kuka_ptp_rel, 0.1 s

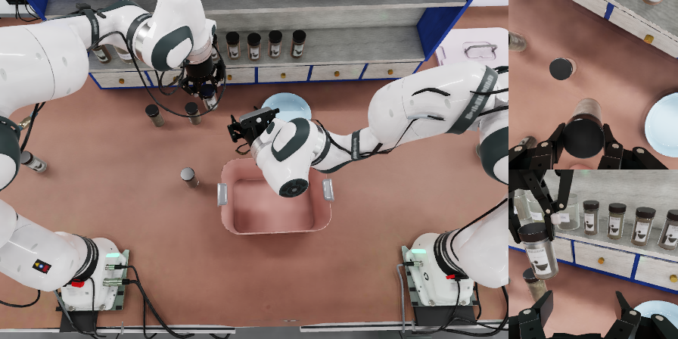R joints 29 25 36 -120 -116 131 132, 411 57 190, 82 35 -45, 39 -92 0, 72. L joints -26 10 -12 -114 0 125 -66, 468 165 226, -1 -4 -100, 47 -88 3, 45. Camera -88 27 1045, 35 0 -94, -1 -100 -1

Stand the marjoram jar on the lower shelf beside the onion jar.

R: PTP_REL {A1 0.05, A2 -0.01, A3 -0.04, A4 0.00, A5 0.02, A6 0.02, A7 0.01}
R: GRIP(71.9)
L: PTP_REL {A1 -0.40, A2 0.63, A3 -0.15, A4 0.90, A5 0.14, A6 -0.30, A7 0.11}
L: GRIP(4.3)
